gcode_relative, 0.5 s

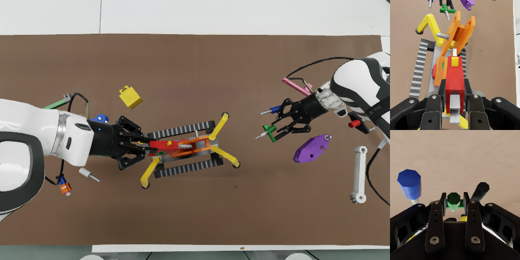R 560 -309 18, -38 58 -72, -84 -54 2, 31. L 482 113 223, -9 -71 -70, -91 -22 34, 25. Camera 462 0 748, 11 0 -99, 0 -100 0

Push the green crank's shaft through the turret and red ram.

T1 G91 G1 X0.0 Y0.1 Z-0.7 A-0.1 B0.2 C0.1 S31.0
T2 G91 G1 X0.0 Y0.0 Z0.0 A0.0 B0.0 C0.0 S0.0
